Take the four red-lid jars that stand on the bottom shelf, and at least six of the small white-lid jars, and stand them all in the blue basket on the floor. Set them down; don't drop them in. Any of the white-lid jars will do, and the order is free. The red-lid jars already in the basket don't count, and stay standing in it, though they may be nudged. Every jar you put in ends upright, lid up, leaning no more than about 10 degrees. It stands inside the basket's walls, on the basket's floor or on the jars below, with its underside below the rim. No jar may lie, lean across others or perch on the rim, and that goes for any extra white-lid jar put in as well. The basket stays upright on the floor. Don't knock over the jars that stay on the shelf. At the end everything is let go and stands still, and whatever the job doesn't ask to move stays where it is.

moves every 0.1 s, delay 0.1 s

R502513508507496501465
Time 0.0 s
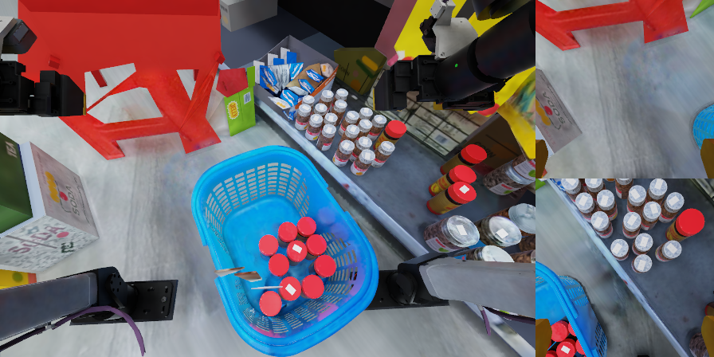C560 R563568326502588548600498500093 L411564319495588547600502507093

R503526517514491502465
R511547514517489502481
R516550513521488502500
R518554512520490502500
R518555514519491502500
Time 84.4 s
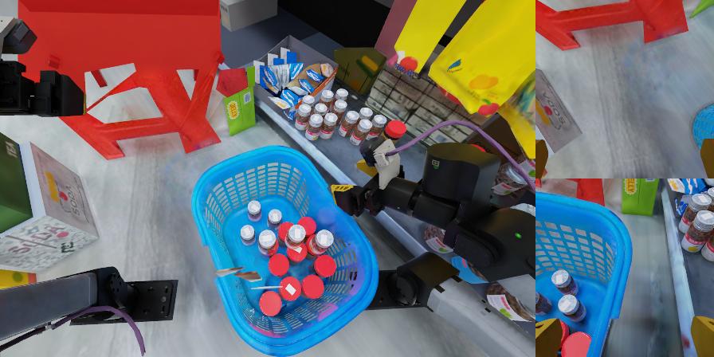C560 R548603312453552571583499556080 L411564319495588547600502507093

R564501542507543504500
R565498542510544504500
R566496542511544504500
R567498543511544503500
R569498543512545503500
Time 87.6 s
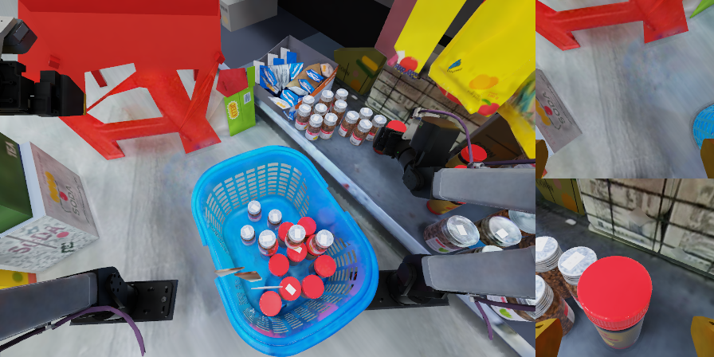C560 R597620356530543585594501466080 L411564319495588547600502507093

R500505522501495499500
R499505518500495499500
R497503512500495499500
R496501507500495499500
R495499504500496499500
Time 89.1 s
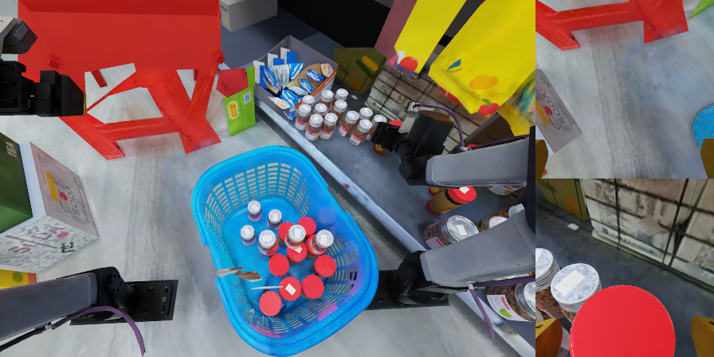C560 R598622363527542586595500470080 L411564319495588547600502507093

hold
R500501499500500500460
R500501499500500500460
R500501499500500500460
R500501499500501500460
R500503498499501500460
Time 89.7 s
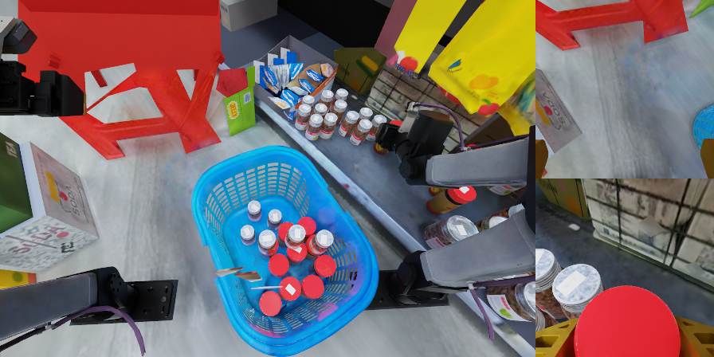C560 R598622363527542587596500470051 L411564319495588547600502507093

R501504497498501500460
R501496495
R499488494500501500490
R499489494
R500489494
R500489497
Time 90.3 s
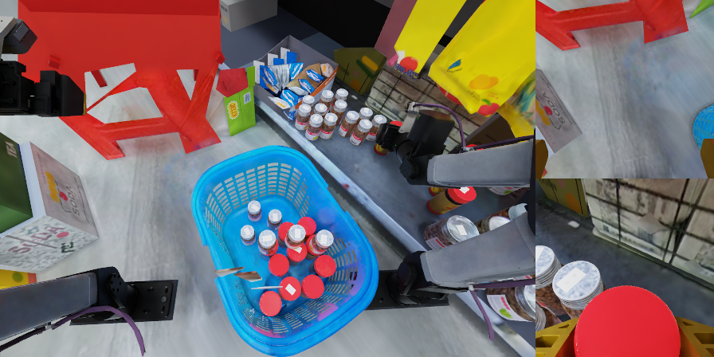C560 R597622362527544586596499470051 L411564319495588547600502507093

R500489497
R500489498
R500489498
R500489499
R501490500503501500490
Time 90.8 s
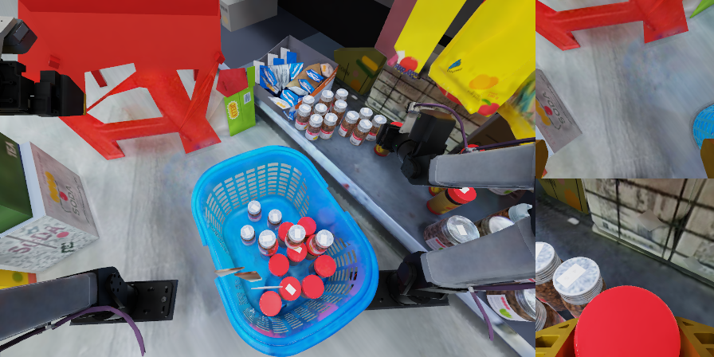C560 R597621361527545585596499470051 L411564319495588547600502507093

R501491501503501500490
R501493502503501500490
R501495502
R500497502
R500497502
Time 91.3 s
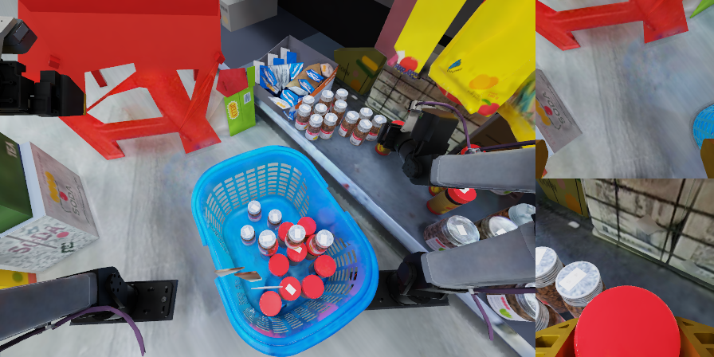C560 R597620361527544585595499470051 L411564319495588547600502507093

R500497502
R500497502
R500497502
R500497501
R500497501
R500498501
hold
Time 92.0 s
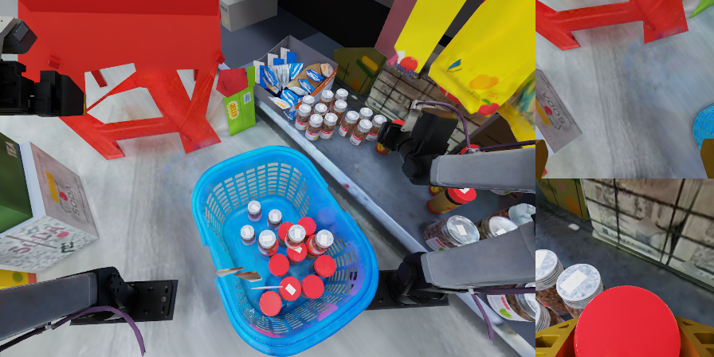C560 R597619361528543586595500470051 L411564319495588547600502507093

hold
hold
hold
hold
R495499487498501500490
R490498474496501500490
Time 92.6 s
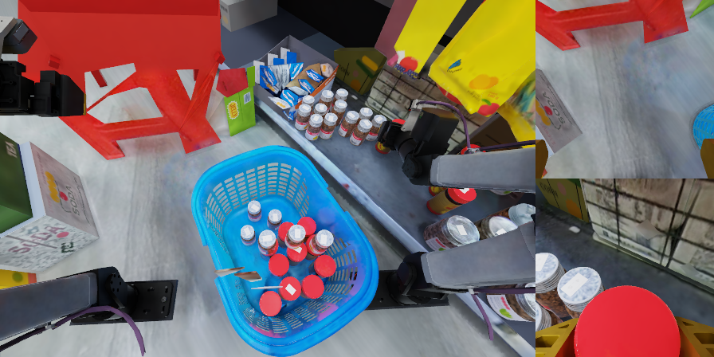C560 R597619361528542586595500469051 L411564319495588547600502507093

R475497467496498500490
R465500466494494500490
R454505465492486500490
R450509460491479500490
R456510461493479500490
